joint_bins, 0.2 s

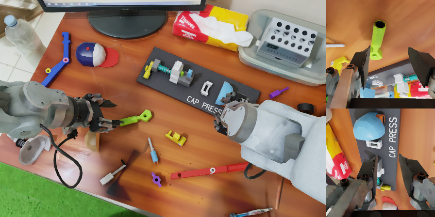R joints 65 69 -116 110 -94 25 -4, 502 -51 137, 39 21 -89, -92 12 -38, 27. L joints 115 50 -36 -115 82 7 3, 426 196 53, 37 -40 -84, 75 67 1, 49. Camera 240 4 842, 29 10 -95, 32 -95 0

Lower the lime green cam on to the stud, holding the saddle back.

128 128 128 128 128 128 128 77 126 129 131 129 134 128 122 138
